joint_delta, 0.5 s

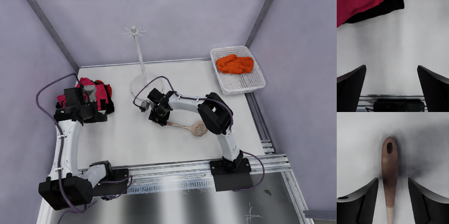R joints 47 121 87 -39 -8 -25, 288 18 21, 9 31 -95, 95 -30 0, 46. L joints 7 62 61 -55 3 6, 249 327 191, 56 0 -83, -1 -100 -1, 83. Camera -162 9 932, 48 -3 -87, -8 -100 -1

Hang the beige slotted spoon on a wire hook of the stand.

R500503494509500500495 L500500500500500500501
